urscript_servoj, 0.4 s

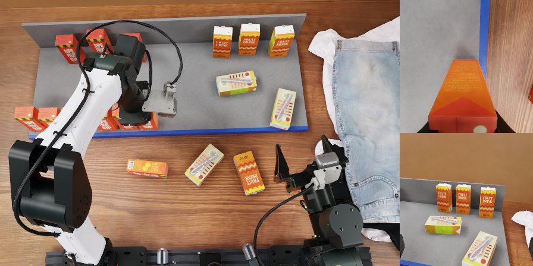R joints 9 -3 0 -4 -2 0, 237 -203 200, 98 19 -2, 19 -98 0, 93. L joints -13 109 84 -63 6 77, 349 152 102, 1 -12 -99, -100 -1 -1, 29. Camera 38 2 901, 31 1 -95, -1 -100 -2
servoj([0.1597, -0.0569, 0.0029, -0.0638, -0.0358, -0.0003]) # right
rq_move(1) # right
servoj([-0.2205, 1.8960, 1.4607, -1.0970, 0.1025, 1.3419]) # left
rq_move(177) # left

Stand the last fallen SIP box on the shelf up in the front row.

servoj([-0.2166, 1.8944, 1.4808, -1.1061, 0.1213, 1.3446]) # left
rq_move(195) # left
